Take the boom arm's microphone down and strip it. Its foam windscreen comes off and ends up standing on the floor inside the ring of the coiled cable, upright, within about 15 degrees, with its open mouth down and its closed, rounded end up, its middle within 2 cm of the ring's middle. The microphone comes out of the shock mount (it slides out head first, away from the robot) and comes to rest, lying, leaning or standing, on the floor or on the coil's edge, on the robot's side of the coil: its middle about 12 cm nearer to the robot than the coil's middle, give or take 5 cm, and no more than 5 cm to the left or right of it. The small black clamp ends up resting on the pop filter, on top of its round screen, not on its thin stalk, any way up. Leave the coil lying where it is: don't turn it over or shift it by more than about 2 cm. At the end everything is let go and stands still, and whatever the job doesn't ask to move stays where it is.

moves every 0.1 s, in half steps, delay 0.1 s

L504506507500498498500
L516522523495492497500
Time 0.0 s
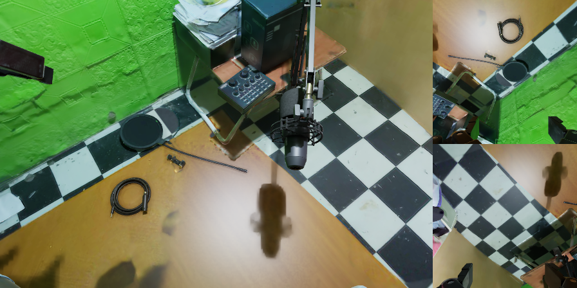C561 R606572295508589546401500517088 L429572321509588548401502516087

L534550550490484492500
L555586580483474490500
L576626608476464485500
L591668629471452482500
L602712639465442481500
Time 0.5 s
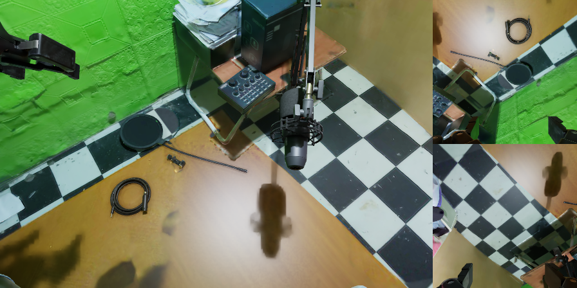C561 R606572295508589546401500517088 L436583332508590542400508503087

L581676609472454486500
L582706604470448486500
L579738594468442487500
L562694572475452489500
L562732566471444490500
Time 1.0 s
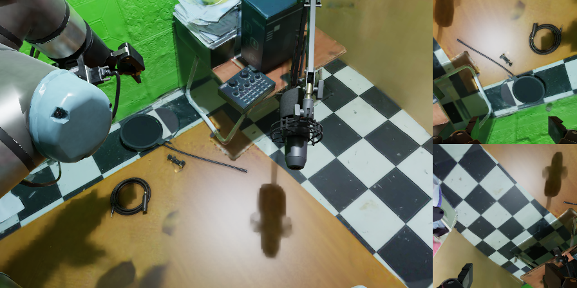C561 R606572295508589546401500517088 L449614349506596528405514473087

L559760552469438491500
L545712537474450494500
L540738523472444494500
L534752506470442497500
L525700500477454497500
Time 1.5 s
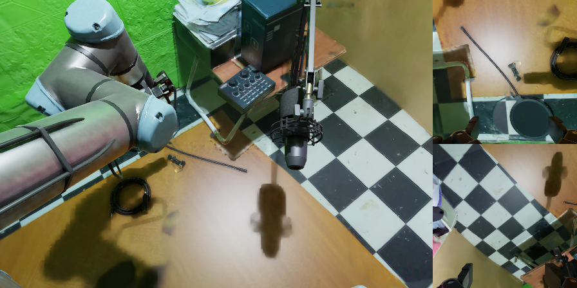C561 R606572295508589546401500517088 L457648356503599516417511446087

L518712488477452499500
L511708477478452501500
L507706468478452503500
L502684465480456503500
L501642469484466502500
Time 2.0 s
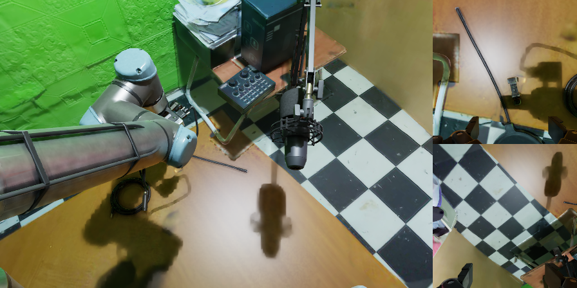C561 R606572295508589546401500517088 L459680353501600504434504425087

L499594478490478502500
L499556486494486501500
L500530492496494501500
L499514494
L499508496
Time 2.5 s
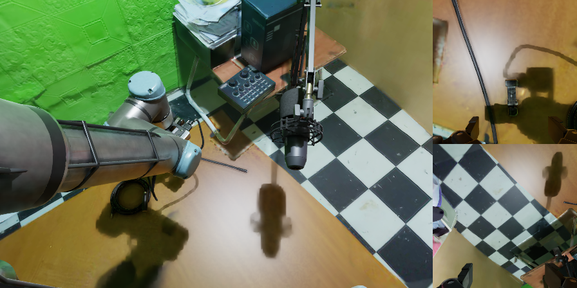C561 R606572295508589546401500517088 L459691351500600500441500419087

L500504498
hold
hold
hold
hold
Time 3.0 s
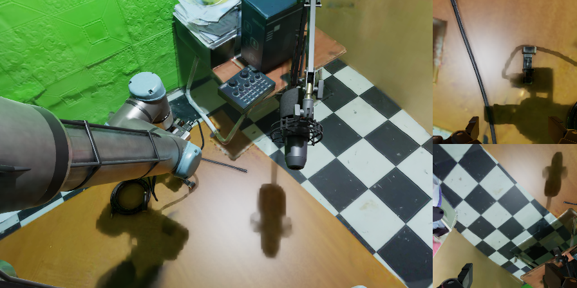C561 R606572295508589546401500517088 L459691350500600499441499419087

hold
L506504490500500500460
L512508481500500500460
L518512471500500500460
L523516466
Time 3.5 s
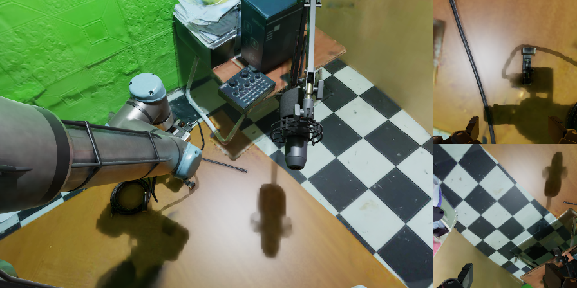C561 R606572295508589546401500517088 L459692349500600499441499419080

L524516464500502500460
L524518462500502500474
L524518462500502500489
L523518460500502500492
L523518460500502500494
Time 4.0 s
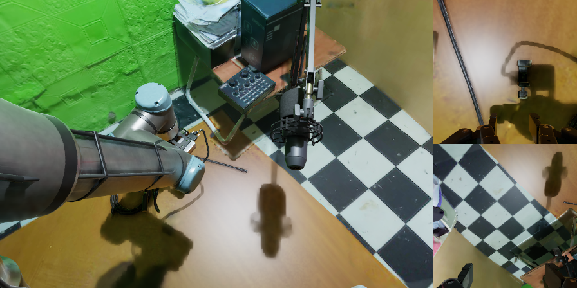C561 R606572295508589546401500517088 L463695344500600499440499420040

L523518460
L526518461
L526518461502502500500
L526518461
L525520459
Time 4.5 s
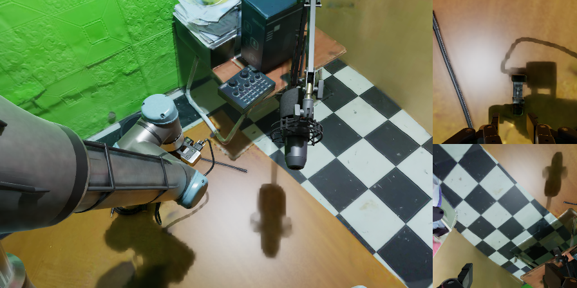C561 R606572295508589546401500517088 L467698338500600499440499420039

L523520460500502500500
L518526469
L512534479
L507540488
L505544495
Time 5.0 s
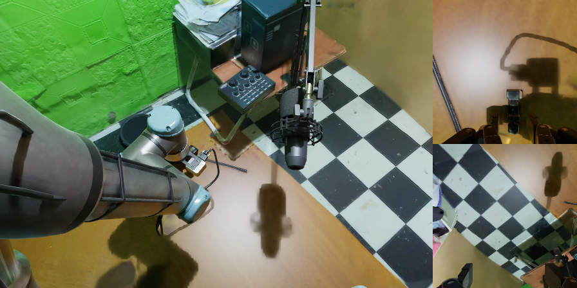C561 R606572295508589546401500517088 L469702333500600499439499421039

L501548498
L501540498
L502528500
L502518500
L502508500500500500461
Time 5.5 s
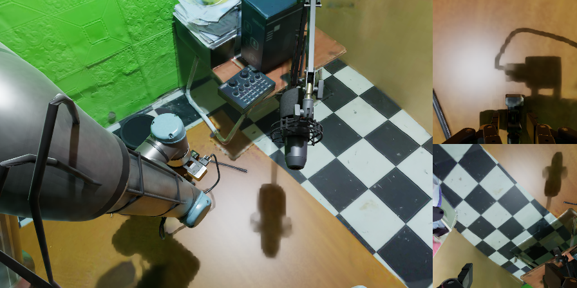C561 R606572295508589546401500517088 L469707333500600499439499421039

L502504501502500500461
L502502501502500500461
hold
L500500500500500500468
L500500500500500500481
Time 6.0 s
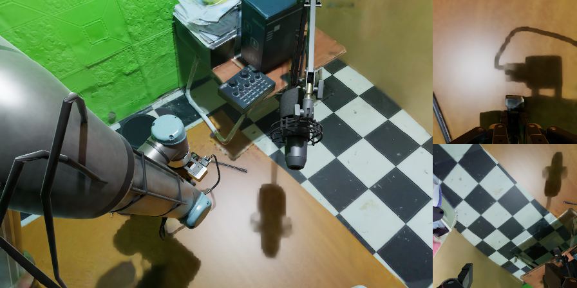C561 R606572295508589546401500517088 L470708333500600500439500421018

L500500500500500500481
L500500500500500500481
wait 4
L500468500
L500434500
L500402500
L500382500
L500404498
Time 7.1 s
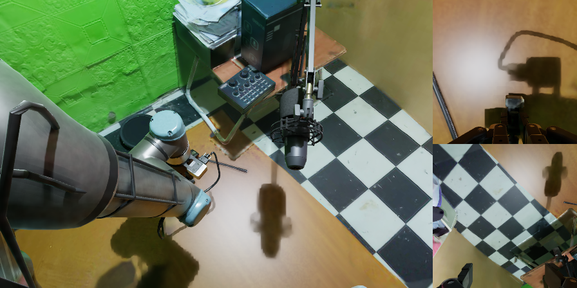C561 R606572295508589546401500517088 L470700333500600500439500421018

L500432498
L500460500
L500478502
L502488501
L502494501
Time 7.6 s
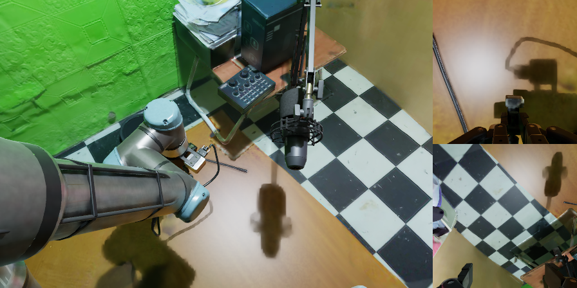C561 R606572295508589546401500517088 L469692332500600500439500421018

hold
hold
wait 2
L489500525
L453500583507500503490
L397502657513500505490
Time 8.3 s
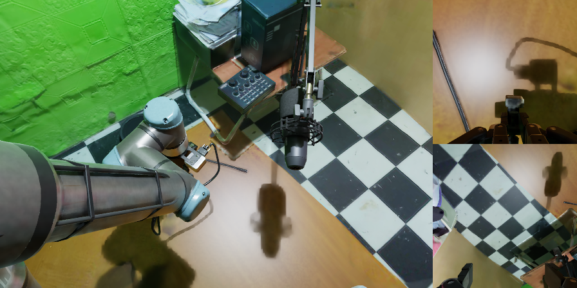C561 R606572295508589546401500517088 L469692334500600500439500421018

L326504725519500510490
L343504692516500509490
L298504707517500512490
L343504647511500510490
L320504644511500512490
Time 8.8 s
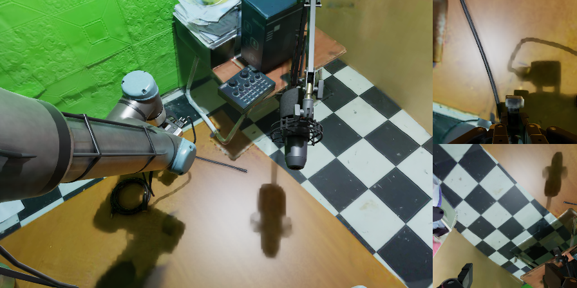C561 R606572295508589546401500517088 L447692364496600509439505421018

L338504618509500510490
L376502584506500509490
L416502552504500507490
L451502528
L474502512
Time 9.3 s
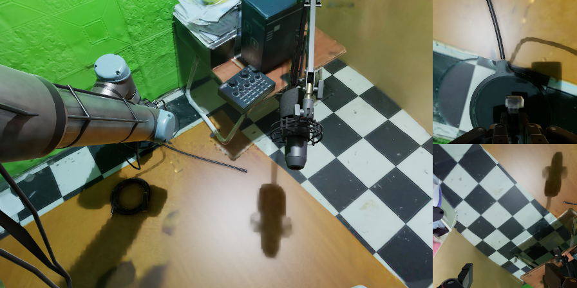C561 R606572295508589546401500517088 L428692378491599513438505421018

L487502505
L494502501
L496502499
L498502499
hold
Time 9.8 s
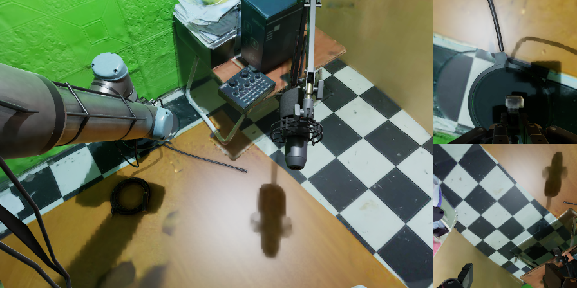C561 R606572295508589546401500517088 L427692378491599513438504421018

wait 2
L500514498
L501526496
L503536495
L503542495
L503544495
L505540495
L503528495
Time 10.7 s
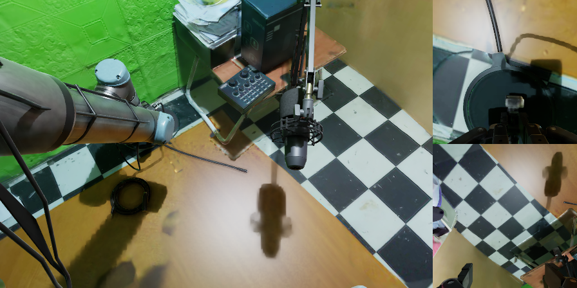C561 R606572295508589546401500517088 L427698378491599513438504421018

L503518497
L501510498500500500525
L501506498500500500525
L501504498500500498525
L501502498500500498525
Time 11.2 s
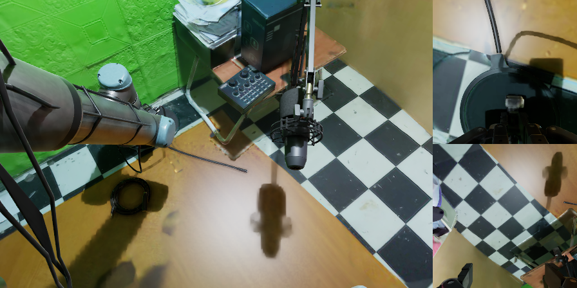C561 R606572295508589546401500517088 L427700378491599513438504421019

L502502500500500498524
L500500498500500500509
hold
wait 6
L502460501
L500420502
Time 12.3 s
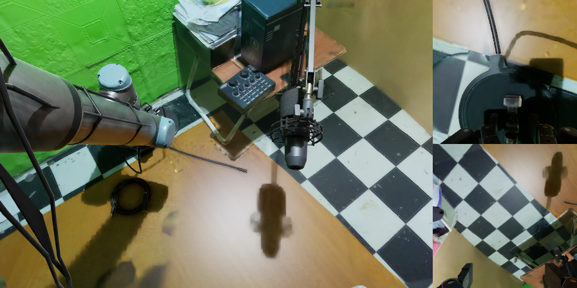C561 R606572295508589546401500517088 L427700377491599513438504421043

L500424500
L500438500
L500462502
L500480502
L500490502
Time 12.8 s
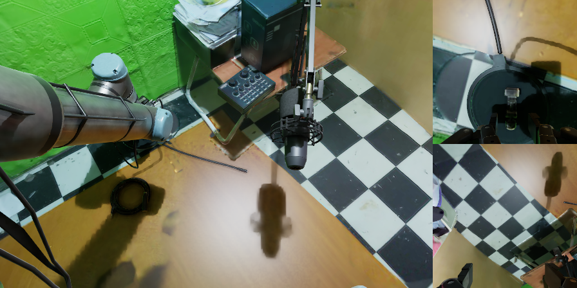C561 R606572295508589546401500517088 L427691377491599513438504421043

L500496502
hold
hold
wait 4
L525476476495490489540
L550452451491478478540
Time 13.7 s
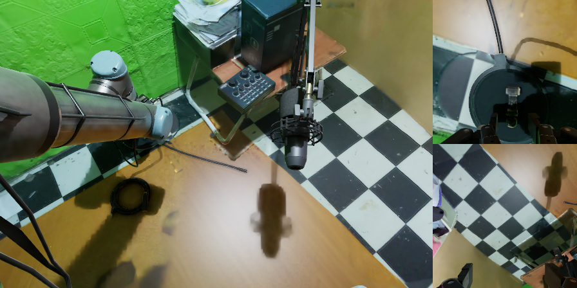C561 R606572295508589546401500517088 L427690377491599513439504421043

L572430432486468468540
L590416418483460461540
L597410416480456459537
L601408415476454458522
L604408418473454461507
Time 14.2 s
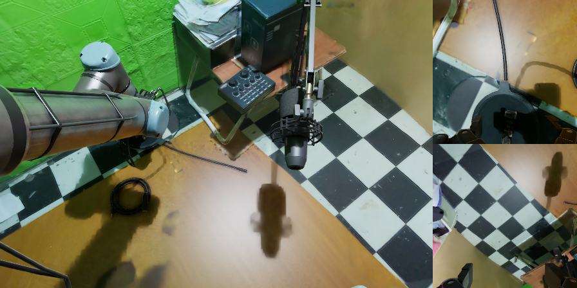C561 R606572295508589546401500517088 L439679367508600505455508411083

L605408420471454462500
L606410424469454464500
L605410429467454465500
L606412434464456467500
L605414439462456468500
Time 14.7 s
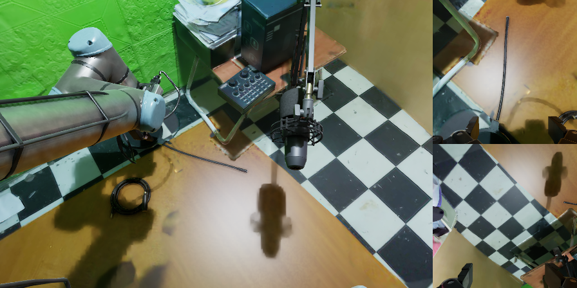C561 R606572295508589546401500517088 L455665356527596493479499402087

L606414445460456468500
L605414449458458471500
L606414453456458471500
L605416457455458474500
L606416461451460476500
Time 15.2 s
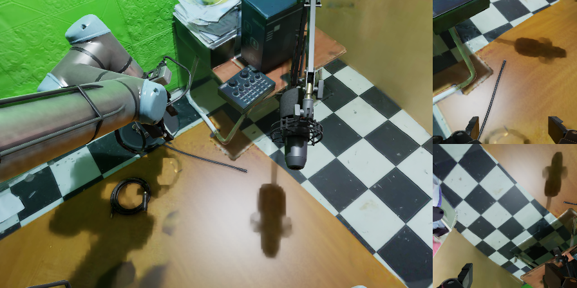C561 R606572295508589546401500517088 L471652348545587482500479402087

L605418465449462477500
L606418469448462479500
L607420473448464479500
L606420478446464482500
L607422481445466482500
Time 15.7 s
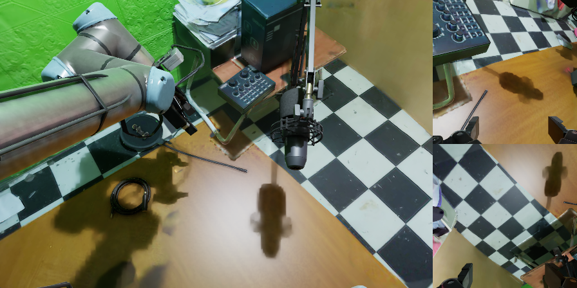C561 R606572295508589546401500517088 L487640343559575471515454413087

L606422486443468484500
L606424490443470484500
L605424492442472487500
L606424496440472487500
L605422500438474490500
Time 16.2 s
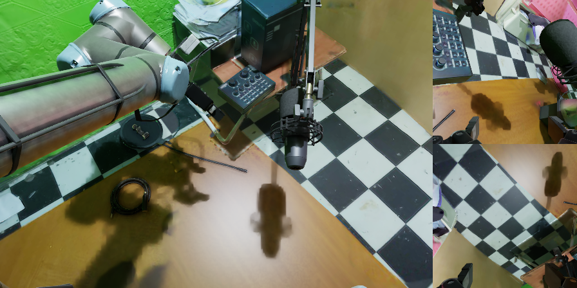C561 R606572295508589546401500517088 L503628342571559461523429433087

L606422504438476490500
L604422507437478492500
L605422511437478492500
L606422514437480492500
L605422517435482493500
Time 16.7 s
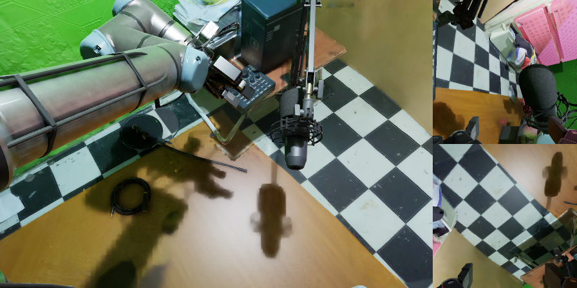C561 R606572295508589546401500517088 L519616343579542454526411463087

L579442514452488495500
L554460510467492497500
L530478505481496498500
L515490503490498500500
L508496500
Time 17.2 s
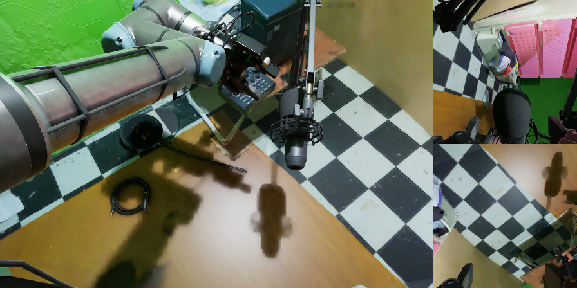C561 R606572295508589546401500517088 L528609344582530451525405483087

L504500499
hold
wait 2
L511506493
L520510487
L529512483
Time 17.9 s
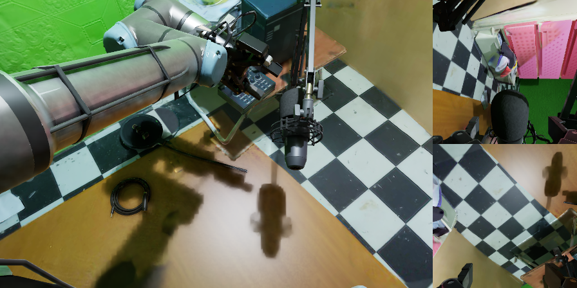C561 R606572295508589546401500517088 L529609344582530451525405484087

L534516478
L537516475
L539518474
L532516478
L532516478
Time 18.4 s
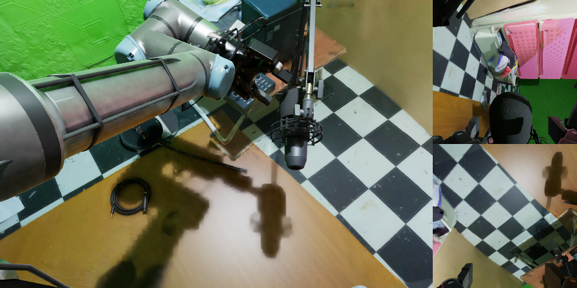C561 R606572295508589546401500517088 L535611341582530451525405484087

L532516478
L535516475
L537516475
L537518473
L539518473
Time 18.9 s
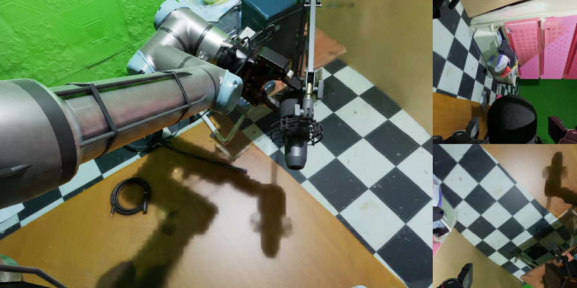C561 R606572295508589546401500517088 L540613338582530451525404484087

L532516478
L523512484
L514508491
L507506494500500500460
L503504497500500500460
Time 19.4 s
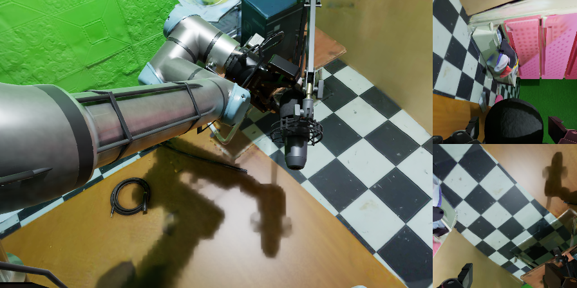C561 R606572295508589546401500517088 L544615335582530451525404484087

L500504498500500500460
hold
L498502500500500500460
L498502500500500500460
L498502500500500500460
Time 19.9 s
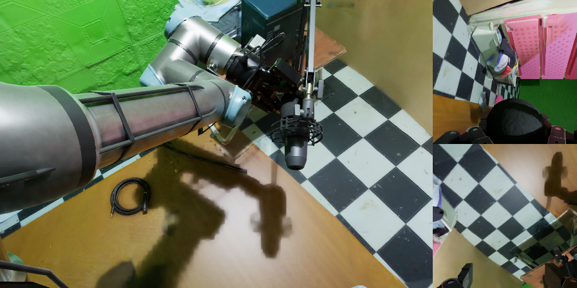C561 R606572295508589546401500517088 L544615335582529451525404484064

L498502500500500500460
L498502500500500500460
hold
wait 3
L501498512
L503496524
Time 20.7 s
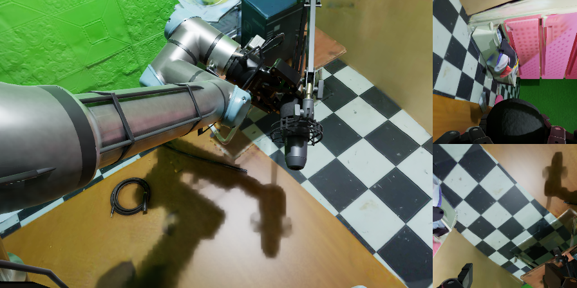C561 R606572295508589546401500517088 L544615335582529451525404484064

L504494536
L506492544
L507492548
L507492548
L507490548
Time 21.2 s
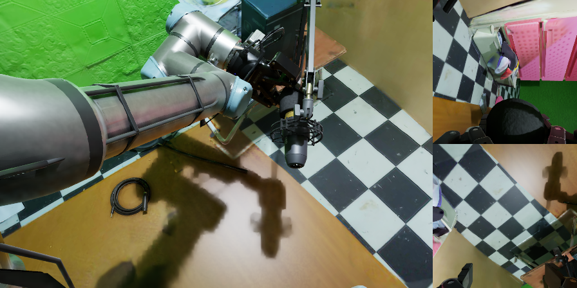C561 R606572295508589546401500517088 L544615340582530451525404485064

L509490547
L509490549
L509490549
L509490549
L507490550
